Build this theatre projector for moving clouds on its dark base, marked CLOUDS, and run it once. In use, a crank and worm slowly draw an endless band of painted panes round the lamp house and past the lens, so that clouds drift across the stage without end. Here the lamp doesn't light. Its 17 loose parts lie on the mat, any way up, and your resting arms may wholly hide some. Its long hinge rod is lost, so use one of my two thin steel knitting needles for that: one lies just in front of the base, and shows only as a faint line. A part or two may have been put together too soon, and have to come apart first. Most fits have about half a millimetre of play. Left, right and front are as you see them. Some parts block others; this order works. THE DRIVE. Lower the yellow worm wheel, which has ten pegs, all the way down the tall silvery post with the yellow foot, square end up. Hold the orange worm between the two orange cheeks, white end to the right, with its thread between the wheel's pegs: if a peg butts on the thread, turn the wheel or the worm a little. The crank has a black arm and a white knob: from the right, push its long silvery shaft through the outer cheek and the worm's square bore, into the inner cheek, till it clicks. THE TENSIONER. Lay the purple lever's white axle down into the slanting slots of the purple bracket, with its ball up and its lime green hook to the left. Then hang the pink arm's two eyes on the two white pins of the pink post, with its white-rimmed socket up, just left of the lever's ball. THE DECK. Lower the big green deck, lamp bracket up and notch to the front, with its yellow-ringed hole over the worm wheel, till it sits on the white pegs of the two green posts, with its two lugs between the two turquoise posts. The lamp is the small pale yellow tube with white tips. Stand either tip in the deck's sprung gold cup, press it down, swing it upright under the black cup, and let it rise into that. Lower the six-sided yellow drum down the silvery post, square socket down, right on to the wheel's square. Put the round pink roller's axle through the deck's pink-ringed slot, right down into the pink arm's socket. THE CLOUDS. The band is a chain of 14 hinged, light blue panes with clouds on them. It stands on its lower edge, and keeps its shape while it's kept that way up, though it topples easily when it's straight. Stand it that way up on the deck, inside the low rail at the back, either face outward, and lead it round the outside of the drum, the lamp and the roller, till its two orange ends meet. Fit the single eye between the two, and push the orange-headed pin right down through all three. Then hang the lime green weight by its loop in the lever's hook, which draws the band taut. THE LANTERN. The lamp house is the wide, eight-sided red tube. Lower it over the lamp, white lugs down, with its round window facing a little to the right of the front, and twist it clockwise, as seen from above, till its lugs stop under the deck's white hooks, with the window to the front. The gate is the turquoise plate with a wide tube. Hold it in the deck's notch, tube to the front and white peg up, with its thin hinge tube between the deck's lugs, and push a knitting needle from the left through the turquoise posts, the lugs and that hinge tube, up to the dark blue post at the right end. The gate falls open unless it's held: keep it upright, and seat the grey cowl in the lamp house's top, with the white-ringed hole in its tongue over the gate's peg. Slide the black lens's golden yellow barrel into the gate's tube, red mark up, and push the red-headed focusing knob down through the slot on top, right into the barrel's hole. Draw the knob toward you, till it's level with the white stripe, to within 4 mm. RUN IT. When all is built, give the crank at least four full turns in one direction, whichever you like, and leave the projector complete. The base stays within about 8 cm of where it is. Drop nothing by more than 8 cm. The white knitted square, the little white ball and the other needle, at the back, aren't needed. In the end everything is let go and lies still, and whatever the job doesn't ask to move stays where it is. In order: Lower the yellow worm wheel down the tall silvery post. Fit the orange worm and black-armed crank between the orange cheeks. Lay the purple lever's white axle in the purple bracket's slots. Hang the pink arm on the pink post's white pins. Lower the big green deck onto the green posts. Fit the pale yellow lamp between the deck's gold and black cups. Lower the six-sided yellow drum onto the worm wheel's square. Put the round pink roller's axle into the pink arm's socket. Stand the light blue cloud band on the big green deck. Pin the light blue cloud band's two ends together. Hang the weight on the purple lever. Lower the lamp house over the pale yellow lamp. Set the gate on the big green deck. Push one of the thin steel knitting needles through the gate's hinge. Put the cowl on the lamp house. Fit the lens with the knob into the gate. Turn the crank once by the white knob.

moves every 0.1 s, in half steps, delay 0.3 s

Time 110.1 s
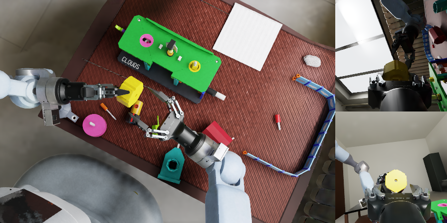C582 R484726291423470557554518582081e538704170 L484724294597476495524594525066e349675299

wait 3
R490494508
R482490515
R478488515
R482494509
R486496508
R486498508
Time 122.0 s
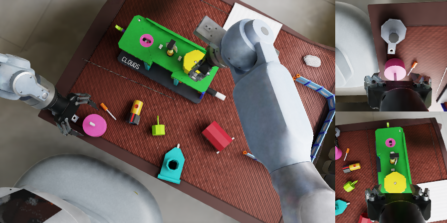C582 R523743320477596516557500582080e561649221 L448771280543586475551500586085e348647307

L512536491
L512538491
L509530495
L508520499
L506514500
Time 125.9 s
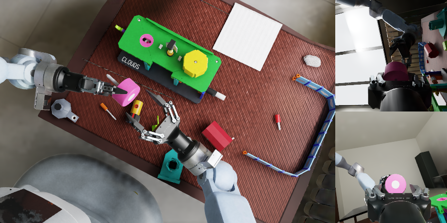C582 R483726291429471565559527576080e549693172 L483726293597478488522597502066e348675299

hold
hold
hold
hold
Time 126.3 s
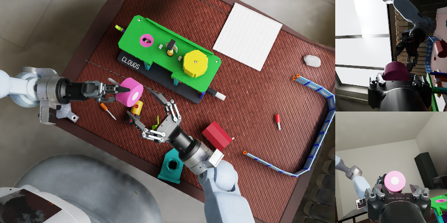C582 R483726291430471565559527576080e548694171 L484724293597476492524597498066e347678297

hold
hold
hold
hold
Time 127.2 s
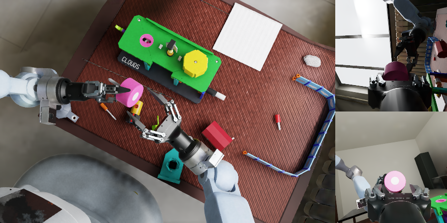C582 R482726292429471565559527576080e547695171 L484724293597476492524597498066e347678297

R488494509e480520486
R493494509
R491494510
R493494509
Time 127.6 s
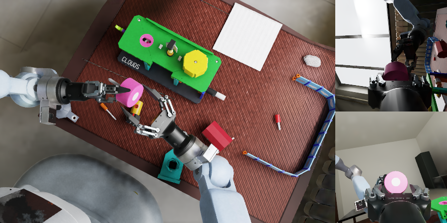C582 R479724294429471564559527576080e546697171 L484724293597476492524597498066e347678297

R493494509e486512492
R493494509e484516491
R496496506500502500460
R499498503499502498460
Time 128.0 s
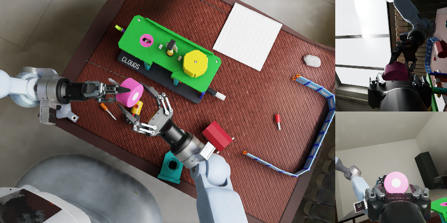C582 R477723296429471564559527576080e544699171 L484724293597476492524597498066e347678297

R500498500500500500460
R500498500500500500460
R500500500500500500460
R500498500500500500460
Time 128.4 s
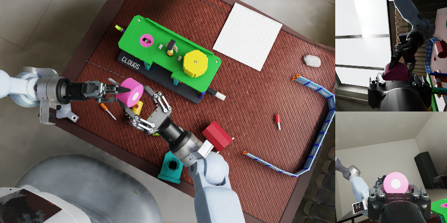C582 R477723297430472565560527576066e542700170 L484724293597476492524597498066e347678297

hold
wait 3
L500500500500500500514
L500500500500500500512
L500502500500500500510
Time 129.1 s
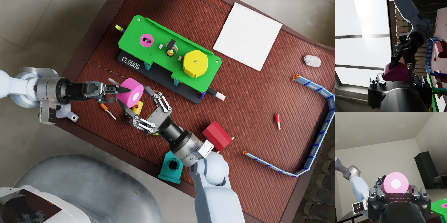C582 R477723297430472565560527576066e542700170 L484724293597476492524597498066e347678297

hold
hold
hold
hold
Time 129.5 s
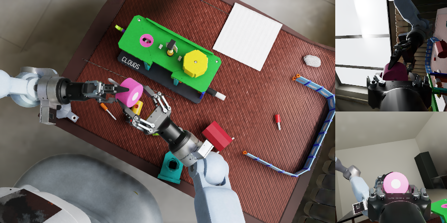C582 R477723297429472565559527576066e542700170 L484724293597476492524597498077e347678297

L473506502
L446512503
R507514536489478483490 L440522505
R513526570478456463490 L452520503
R537516599479460450490 L475504501
R531518593480464446490e527456633 L492504501
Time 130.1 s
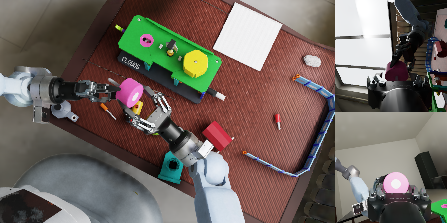C582 R475726297423478560553528580066e544698176 L476727294597476492524597499077e344676296

R520520582480470441490e517450624 L497502497
R523514583482478441490 L497502497
R523514577485486437490 L497502499
R519514574487490432490
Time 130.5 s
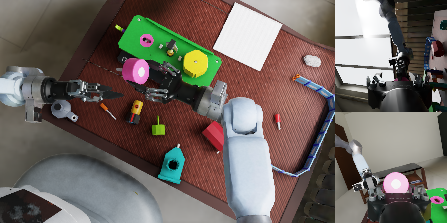C582 R480731316409521536541524588066e550690200 L474727294597475492525597499077e342675295

R515514567491496431490
R510510567494500432490
R504510552495500440490
R502508546497500448490
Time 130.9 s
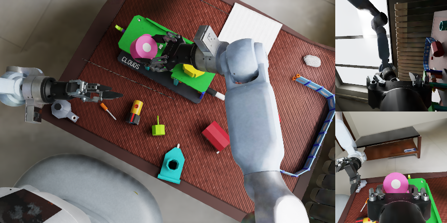C582 R486737332433570526546512588066e550675223 L473727294597476492524597499077e342675295

R503506525500500472490
R498498505500500494490
R506504498
hold
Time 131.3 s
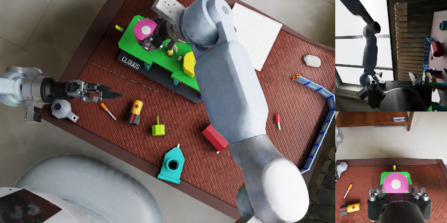C582 R485738340456586524548500588066e548667234 L473727294597476492524597498077e342675295

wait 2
R500500500502498499490
hold
R500508500
R502516499
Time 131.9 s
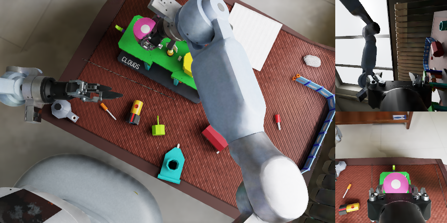C582 R486739339456587524548500588066e548666234 L473727294597476492524597498077e342675295

R501520497e501494502
R499520498e501490504
R503512501
R503510501
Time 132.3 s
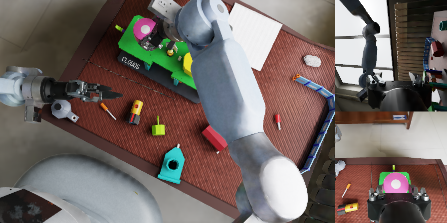C582 R486742339456586524548500588066e548666234 L473727294597476492524597498077e342675295

R501512502
R500514500
R499512498
R500506500e502488506
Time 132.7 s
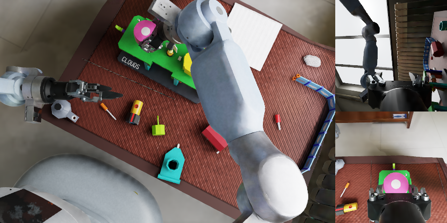C582 R486743340456587525548499588066e548666235 L473727294597476492524597498077e342675295

Re502486506
hold
hold
hold
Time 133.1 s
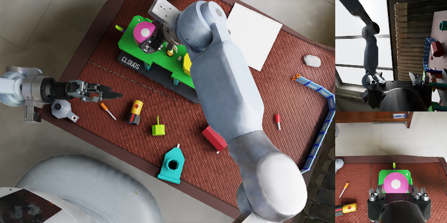C582 R486745339456587524548499588066e548665235 L473727294597476492524597498077e342675295

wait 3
R500510500
R500518500
R500518500
R500516500e500490504
R500516500e500488506
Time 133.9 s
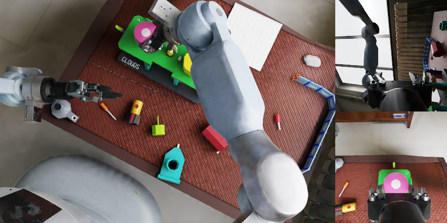C582 R486746340456586525548499588066e548665235 L473727294597476492524597498077e342675295

R504518499
R500512500
R498512501
R500516500
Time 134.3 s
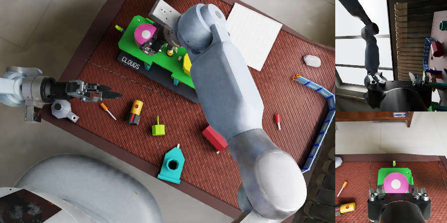C582 R487749339456587525548499588066e547664236 L473727294597476492524597498077e342675295

R502514499
R502508499e501494502
R500504500e501492504
R504504499
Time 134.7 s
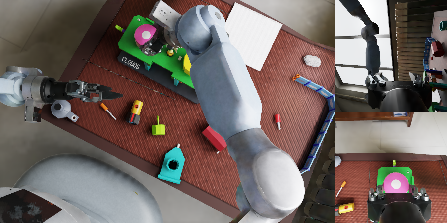C582 R486751340456586525548499588066e547664236 L473727294597476492524597498077e342675295

R502504499
R502504499
R502504499
R502504499
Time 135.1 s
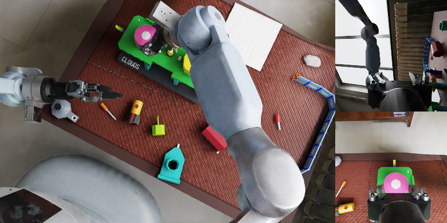C582 R486751340456586525548499588066e547664237 L473727294597476492524597498077e341674295

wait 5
R502502499499500498516 L489528500482512520490
R502502499499500498516 L477554502464524541490
R511476494500500500513 L471556513463524548483
R515444490501500502505 L474550512463524548488
R548436475497512499488 L473552508461520551482
R569442457493522498487 L473554512464516552488
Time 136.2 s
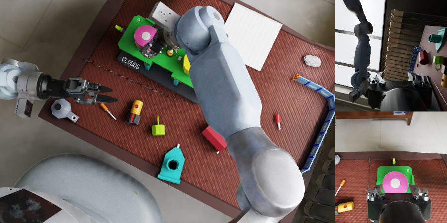C582 R488749338457587524548499588080e550662234 L468738293598501480493595471062e340667297

R589464441489528498483e553462431 L472554511465512554484
R592476438489532498489e548440435 L474556512468508557489
R598488436490534495487 L475554507471506558488
R601492434489532493492 L473556508471504558493
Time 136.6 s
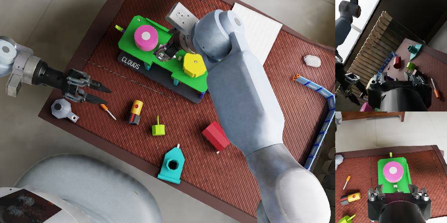C582 R505741329463589526564504577064e558653224 L462751294588532465454572448043e341659301

R603494433489532493489e524398450 L472558511474500561494e540482528
R605496433489534493493e518410451 L471560513477496564500e543492524
R607498432491536493490 L478548510479492557500
R603500433492536495493 L483546511484494553500
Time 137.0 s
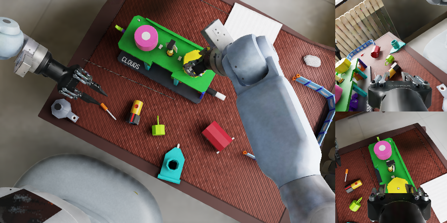C582 R524740317472592527580507560052e564640213 L455763295570556455431536437034e348653307

R599502433492534496490 L488528507492498531500
R601504434494536496493 L501506508498500507500
R602506436497536497491 L498502505
R602508436497536497493
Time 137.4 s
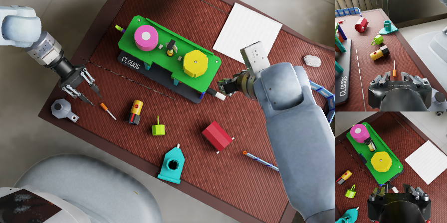C582 R550741302484595527594506532039e567627200 L452771296550571449427502432032e356652311

R602512436497538497491e501484452
R603512438499538496494e502490454
R603516438499536496494
R601518439499536496500
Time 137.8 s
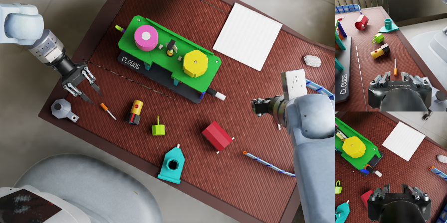C582 R569744289493596528600505509030e568624190 L452771296550571450427502431032e357652311

R602524440501538497500
R600532437501538497500
R598546437503536497500
R594554443503534497500e502512499
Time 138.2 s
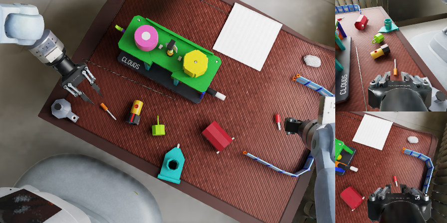C582 R594749275505596528597501478025e569626181 L452771296549571449427502431032e357652311

R571572450502526499500e502516523
R554582463499518498500
R524552478498510501500
R506516493
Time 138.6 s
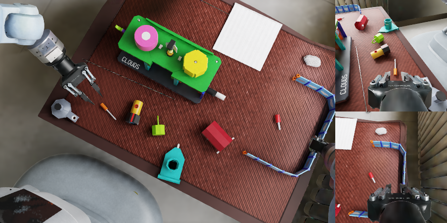C582 R611759265513595529591500459025e569629179 L452771296549571449427502431032e357652311

R498496507
R496496508
R496496508
R496498508
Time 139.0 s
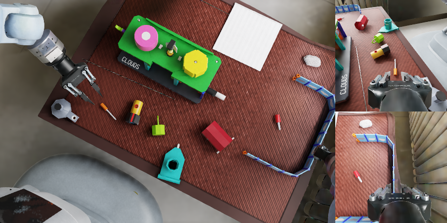C582 R614766261514595526589499455025e570632183 L452771296549571449427502431032e357652311

R496498506
R497498503
hold
hold
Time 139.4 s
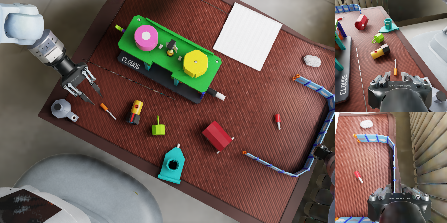C582 R614766262514595527589500455025e570632183 L452771296549571449427502431032e357652311

hold
R499514503
R499530503
R499536496
R502532493
R503518497
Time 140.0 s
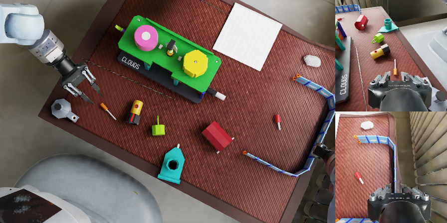C582 R613768263514595528589500455025e570633184 L452771296549571449427502431032e357652311

R501514497
R500514500e500498522
R499512498498500501476e499496520
R502504495497500499476
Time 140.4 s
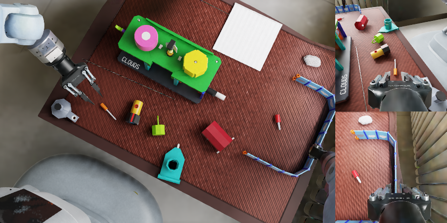C582 R613772262514595527589500455025e570635187 L452771296549571449427502431032e357652311

R505500496500500500486
hold
R503502497
R503502497
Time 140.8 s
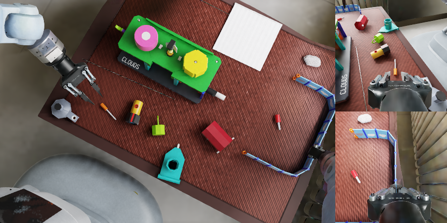C582 R613773263513595527589501455003e569635189 L452771296549571449427502431032e357652311

R501494497
R502484499
R501480502
R499480503
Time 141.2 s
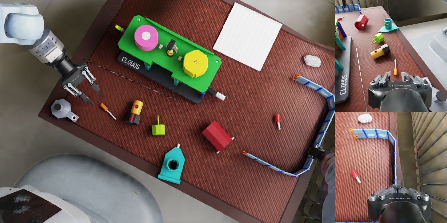C582 R613773262513595527589500455003e569634188 L452771296549571449427502431032e357652311

R498490501
Re500492504
hold
hold
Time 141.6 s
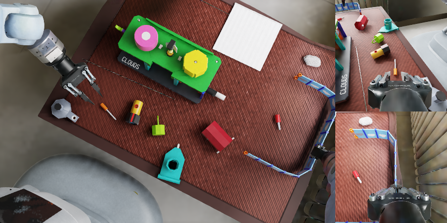C582 R613770262513595527589500455003e569633187 L452771296549571449427502431032e357652311

R499496503
R499498503
hold
hold
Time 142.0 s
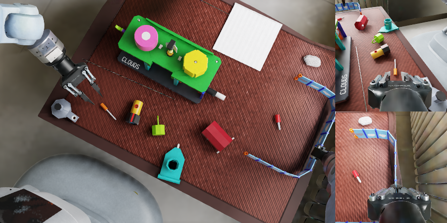C582 R613770262513595527589500455003e569632188 L452771296549571449427502431032e357652311

hold
R500494500
R498488501
R494478507500498500498
R488470509500494500498
R478458517500490500498
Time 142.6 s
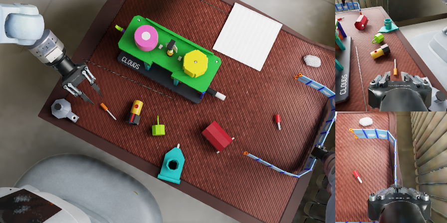C582 R613768262513595527589500455003e569631187 L452771296549571449427502431032e357652311

R470452522500488500498e496464495
R460446530502482499498e495458498
R453442535500478500498
R446438539500478500498
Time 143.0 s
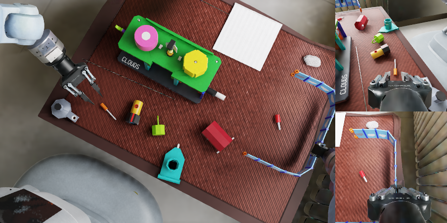C582 R610761265512595527592500460003e569627185 L452771296549571449427502431032e357652311

R440434546502476499498
R433436549501472502498
R429438550501468502498e484444532
R438448547500472500498e481442541
